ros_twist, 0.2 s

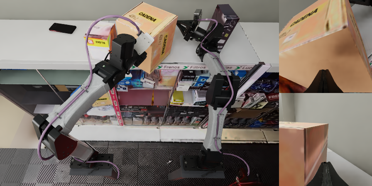R 600 -148 182, 45 87 21, 88 -46 4, 0. L 407 47 202, 91 -32 -26, -41 -76 -50, 0. Camera -116 37 643, 54 1 -84, 2 -100 0

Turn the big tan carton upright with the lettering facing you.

right_twist: {linear: {x: -0.005, y: 0.024, z: 0.010}, angular: {x: -0.05, y: -0.05, z: 0.06}}
right_gripper: {position: 0.000}
left_twist: {linear: {x: 0.019, y: -0.010, z: -0.005}, angular: {x: 0.01, y: -0.02, z: -0.08}}
left_gripper: {position: 0.000}
